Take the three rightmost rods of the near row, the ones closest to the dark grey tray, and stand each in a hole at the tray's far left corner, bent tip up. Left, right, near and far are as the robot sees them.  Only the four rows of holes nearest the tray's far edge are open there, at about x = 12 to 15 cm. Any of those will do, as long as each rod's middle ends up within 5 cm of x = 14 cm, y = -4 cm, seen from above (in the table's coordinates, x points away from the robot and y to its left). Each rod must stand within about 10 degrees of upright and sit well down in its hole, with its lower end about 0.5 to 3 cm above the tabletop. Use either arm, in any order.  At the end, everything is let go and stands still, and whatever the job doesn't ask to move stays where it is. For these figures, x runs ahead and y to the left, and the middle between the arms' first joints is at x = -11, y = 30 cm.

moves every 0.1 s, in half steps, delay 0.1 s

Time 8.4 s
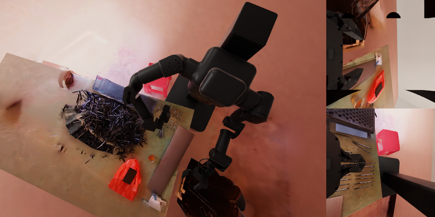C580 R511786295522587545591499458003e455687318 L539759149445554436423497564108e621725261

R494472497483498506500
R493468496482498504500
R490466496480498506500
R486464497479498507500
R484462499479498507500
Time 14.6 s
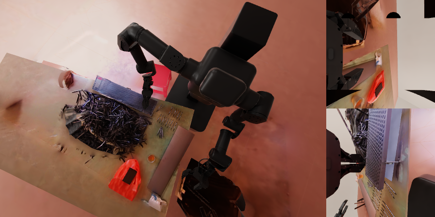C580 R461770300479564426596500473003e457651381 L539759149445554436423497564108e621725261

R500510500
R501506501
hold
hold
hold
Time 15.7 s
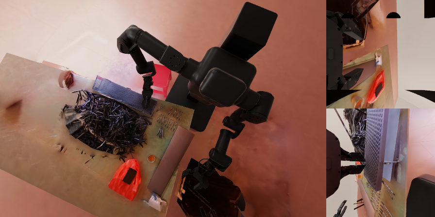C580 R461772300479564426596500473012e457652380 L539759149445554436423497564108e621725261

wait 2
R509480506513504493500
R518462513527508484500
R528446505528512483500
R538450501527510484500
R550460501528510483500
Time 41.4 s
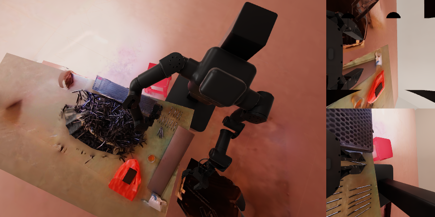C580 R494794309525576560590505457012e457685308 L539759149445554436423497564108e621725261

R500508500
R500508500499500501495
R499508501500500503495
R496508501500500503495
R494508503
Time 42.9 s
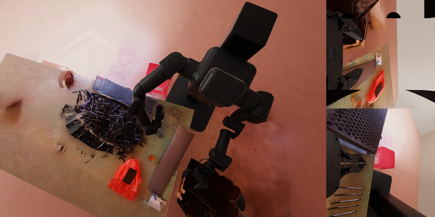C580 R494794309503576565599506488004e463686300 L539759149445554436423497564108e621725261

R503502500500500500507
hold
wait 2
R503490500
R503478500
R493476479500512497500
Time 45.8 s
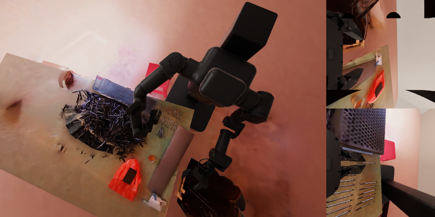C580 R490792298523577560593500464012e464687298 L539759149445554436423497564108e621725261

R501508501
R501506501
R501506501
R501506501500500500496
R500504503e507496487
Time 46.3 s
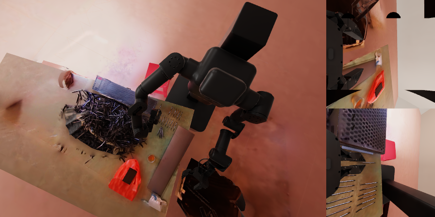C580 R490794298523577560593500464012e466689297 L539759149445554436423497564108e621725261

R501506501500500500495e507496487
R499506501501498501495
R500506500500500500495
R504506499
R504494499
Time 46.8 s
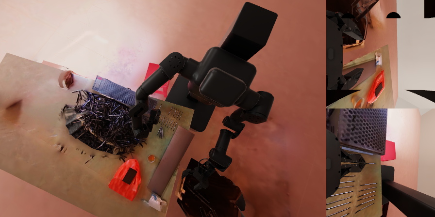C580 R490794298523576561594499465003e467688295 L539759149445554436423497564108e621725261

R504484499
R501486501
R497494500500500500506
hold
hold
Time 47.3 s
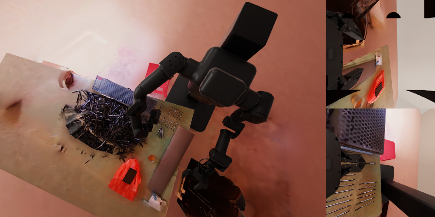C580 R491792298524576560593499464003e465686297 L539759149445554436423497564108e621725261

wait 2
R499496499494500503509
R500490497490498504500
R499484499487498504500
R501482496486500503500
R500480497486500503500
R500478497487498504500
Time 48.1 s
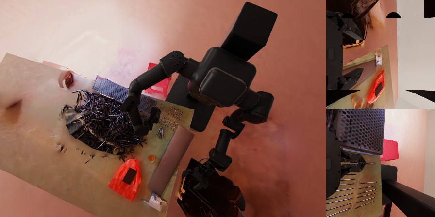C580 R490790298520582553594500465003e456679304 L539759149445554436423497564108e621725261

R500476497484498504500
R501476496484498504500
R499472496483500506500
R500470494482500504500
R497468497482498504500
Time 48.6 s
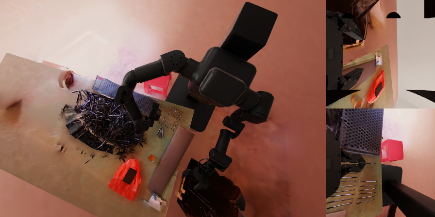C580 R490784297515590542594500466003e449672315 L539759149445554436423497564108e621725261

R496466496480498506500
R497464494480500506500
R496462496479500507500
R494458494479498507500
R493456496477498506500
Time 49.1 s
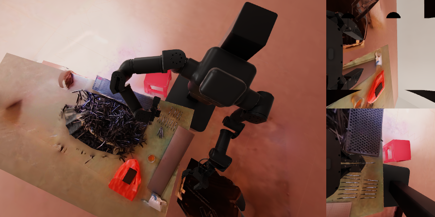C580 R488776297510596526594500467002e444665330 L539759149445554436423497564108e621725261

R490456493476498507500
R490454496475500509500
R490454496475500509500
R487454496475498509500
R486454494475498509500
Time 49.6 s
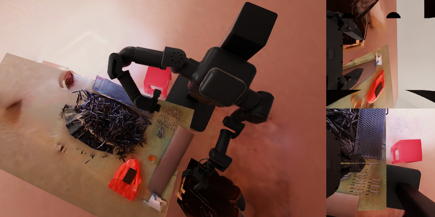C580 R486765296502600506595500469002e444658349 L539759149445554436423497564108e621725261

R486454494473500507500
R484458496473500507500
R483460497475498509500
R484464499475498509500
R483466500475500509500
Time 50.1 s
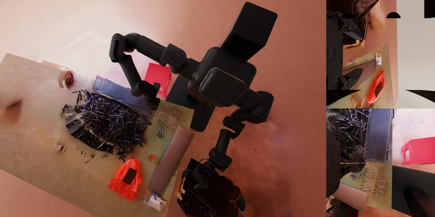C580 R481755295495598483596500471002e450652369 L539759149445554436423497564108e621725261

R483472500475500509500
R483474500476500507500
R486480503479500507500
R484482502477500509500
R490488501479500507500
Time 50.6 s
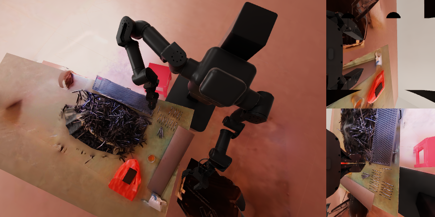C580 R476749294488592462596501472002e462648387 L539759149445554436423497564108e621725261

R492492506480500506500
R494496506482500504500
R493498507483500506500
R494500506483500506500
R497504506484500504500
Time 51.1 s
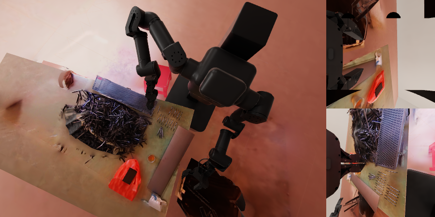C580 R473747294482582445596503473002e475645398 L539759149445554436423497564108e621725261

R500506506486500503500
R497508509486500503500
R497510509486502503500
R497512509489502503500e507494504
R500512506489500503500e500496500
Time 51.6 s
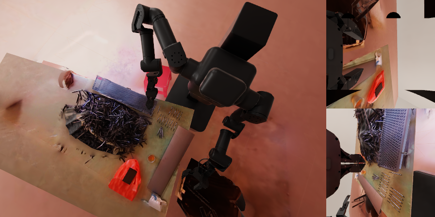C580 R472747294479572434596503473002e483644403 L539759149445554436423497564108e621725261

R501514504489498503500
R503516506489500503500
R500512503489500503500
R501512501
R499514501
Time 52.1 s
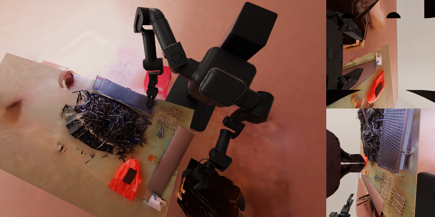C580 R472750295478565427596503473002e484646403 L539759149445554436423497564108e621725261

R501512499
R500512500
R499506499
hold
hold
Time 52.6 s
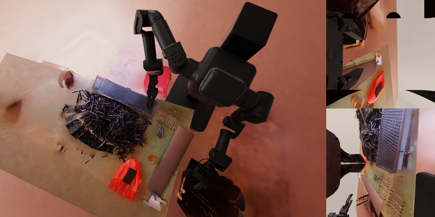C580 R472753295478565427596503473002e483648403 L539759149445554436423497564108e621725261

hold
R507498504516500496514
R513498510531502491511
R523490500534498491508
R525492497532498490500
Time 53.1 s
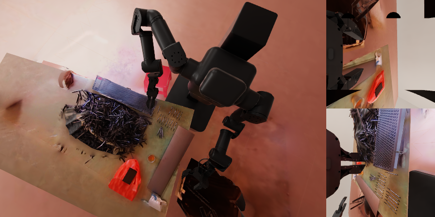C580 R473754297480576438596502472011e479646400 L539759149445554436423497564108e621725261

R525496491532498490500
R524500487534498491500e409524424
R525504483532496490500e400524405
R524510484532496490500
R521516484534498491500
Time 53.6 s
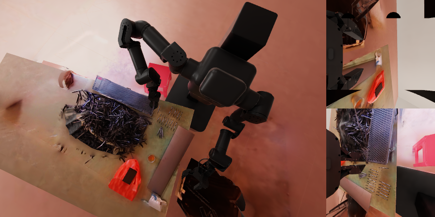C580 R481756298489594467596501471012e460650383 L539759149445554436423497564108e621725261

R521522484535498490500
R520528486535498490500
R517530486535500490500
R514536489535500490500
R511540489535500490500
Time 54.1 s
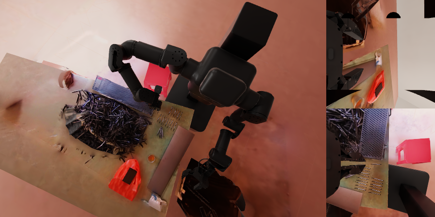C580 R486761296498600496596500471012e445655356 L539759149445554436423497564108e621725261

R508544494537500488500
R506548497537500488500
R503552497538500490500
R501554499538500490500
R497554500535502490500
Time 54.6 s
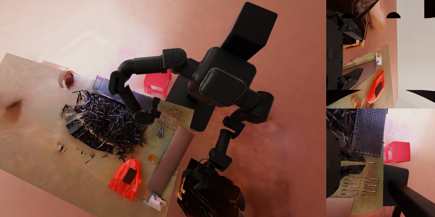C580 R489773294510595531596499471012e445663324 L539759149445554436423497564108e621725261

R494550503530502493500
R496542504524500496500
R499532504520500494500
R497526503516500496500
R497522503513502498500
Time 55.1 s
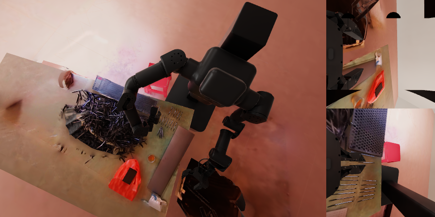C580 R488782293516584551595500470012e454672303 L539759149445554436423497564108e621725261

R500520503511502497500
R499518504510500496500
R499518504508500497500
R500518506510500499500
R501512504507500499500
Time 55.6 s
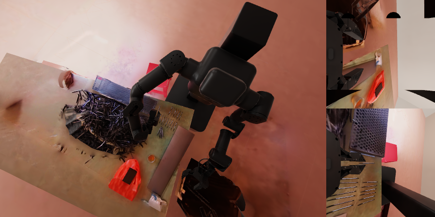C580 R487786293519579558595500469012e461679296 L539759149445554436423497564108e621725261

R501506504
R501502504
R501502504
R501502504
R501502504
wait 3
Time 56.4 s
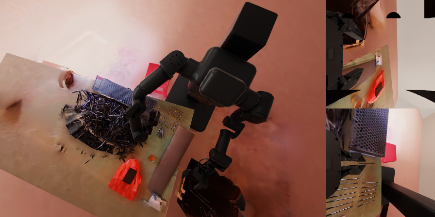C580 R488787294519578560595500469012e464682294 L539759149445554436423497564108e621725261

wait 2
R503516508
R504528516501500499500
R507530518
R506522508
R504516504
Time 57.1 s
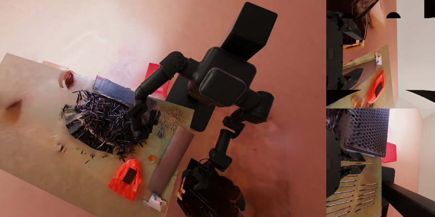C580 R488792296519578560595500469012e466685294 L539759149445554436423497564108e621725261

R503512500
R503508500
R501504499
R501506499e508496486
R501506499500500500496e508496486
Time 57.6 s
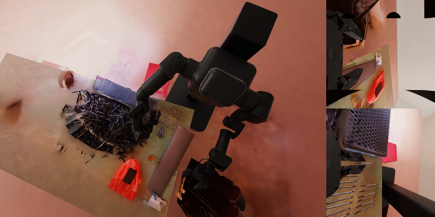C580 R488794297520577560595500469012e468687294 L539759149445554436423497564108e621725261

R500506500500500503495
R501508499500502503495
R503508497500502500495
R504508499500500500495
R507508499
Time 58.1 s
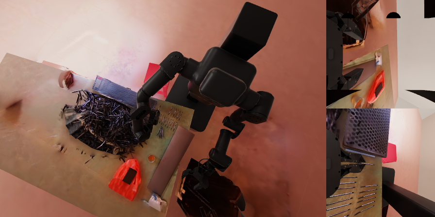C580 R487794297519577561595500470004e469686292 L539759149445554436423497564108e621725261

R508498497
R508486497
R506488497
R497494497500500500506
Re499490493
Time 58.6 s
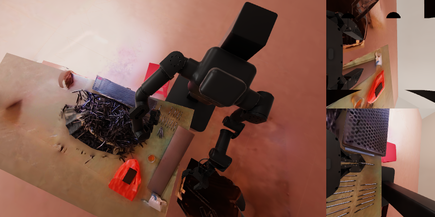C580 R489793297520577561595500469003e467685293 L539759149445554436423497564108e621725261

Re497490494
R494498500
hold
hold
hold
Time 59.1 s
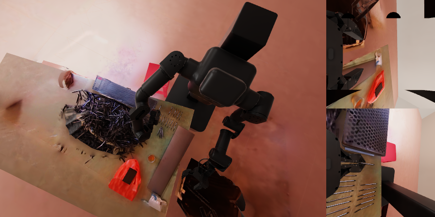C580 R489793297520577561595500469003e467684292 L539759149445554436423497564108e621725261

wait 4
R500496497494500503509
R500492497490500504500
R501484499490500501500
R503484497490498501500
R501484496489498503500
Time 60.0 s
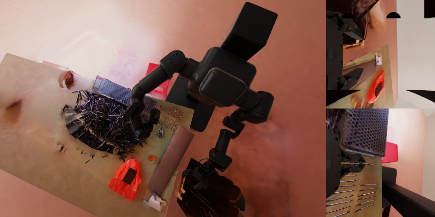C580 R488791297517581556595501470003e461679296 L539759149445554436423497564108e621725261

R503482497487498502500
R501482496487500502500
R501480496487500504500
R501478496487498504500
R501478496486498503500
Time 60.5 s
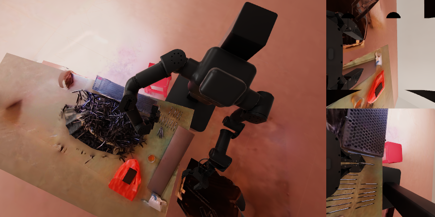C580 R488788296513587548596501470003e453671304 L539759149445554436423497564108e621725261

R500476494484498504500
R500474497484500504500
R501472496484500504500
R499472496484498504500
R500468494484498504500
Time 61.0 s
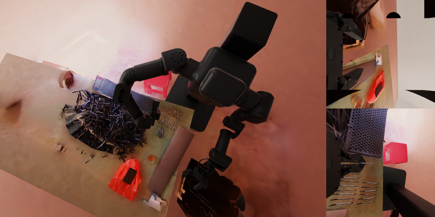C580 R487782296509593536596502471003e447665315 L539759149445554436423497564108e621725261

R499468496483498506500
R497466494480498506500
R497464497480498506500
R496462496480500506500
R496462496480498506500
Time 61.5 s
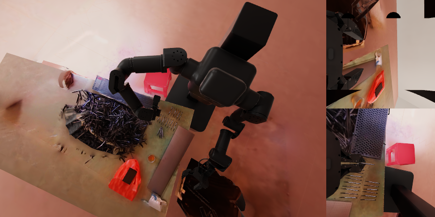C580 R486774295503598521596503473003e443660329 L539759149445554436423497564108e621725261

R493462496480498506500
R493462496480498506500
R490462496479500507500
R491462497479500507500
R490464499479498507500
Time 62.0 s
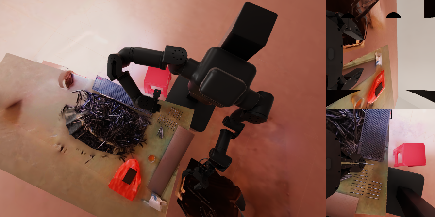C580 R484765295496600504596505473003e443656346 L539759149445554436423497564108e621725261

R489464497479498507500
R490466499477498506500
R490468499477498506500
R489470500479498507500
R487472499479498507500
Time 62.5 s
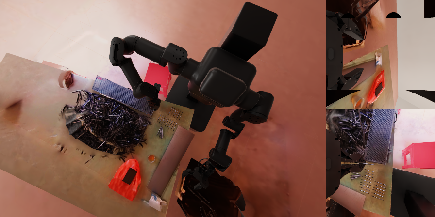C580 R481757294490599486596506474003e447654364 L539759149445554436423497564108e621725261

R487474502479498507500
R487478502479500507500
R489480503482500507500
R490484504483498506500
R492488506483498506500
